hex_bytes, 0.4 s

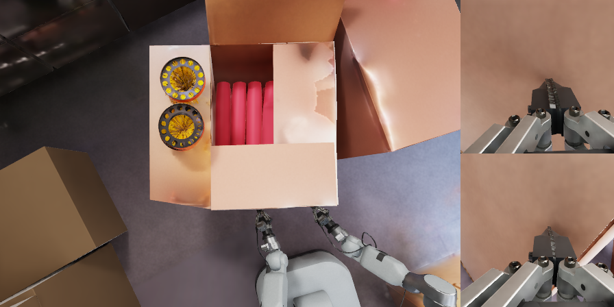R 418 1379 -144, -57 37 73, 66 -32 68, 0. L 146 1371 -156, -27 37 89, 82 -40 41, 0. Camera 1794, 0 100 8, 100 0 0

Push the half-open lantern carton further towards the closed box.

7D37A07D9800800800FFF7A67A87CF800800800FFF
